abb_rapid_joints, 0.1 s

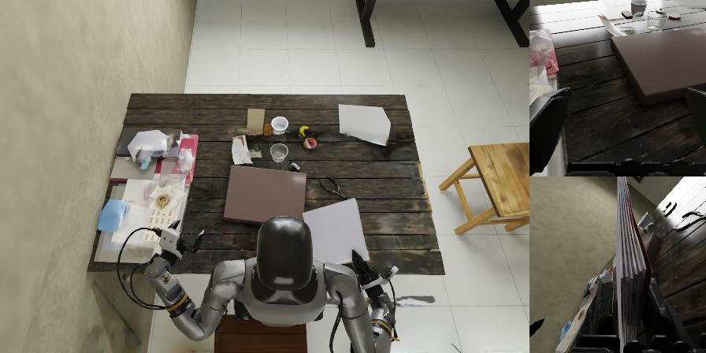R joints 54 -26 -17 -9 81 9 70, 110 -231 107, 90 41 11, 32 -48 -82, 16. L joints 29 25 70 -36 -33 42 -72, 163 281 152, 89 -36 -28, -36 -93 4, 82. Camera -144 48 1091, 46 1 -89, 3 -100 1
T_ROB_R: MoveAbsJ [53.6,-25.8,-16.9,-9.1,80.8,9.4,70.0], vmax, fine, tool0;
T_ROB_R: g_MoveTo 15.8;
T_ROB_L: MoveAbsJ [28.8,24.6,69.7,-35.9,-32.9,41.6,-72.0], vmax, fine, tool0;
T_ROB_L: g_MoveTo 81.8;

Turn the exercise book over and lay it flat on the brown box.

T_ROB_R: MoveAbsJ [50.7,-27.0,-19.7,-15.6,75.8,4.3,66.1], vmax, fine, tool0;
T_ROB_R: g_MoveTo 0.0;
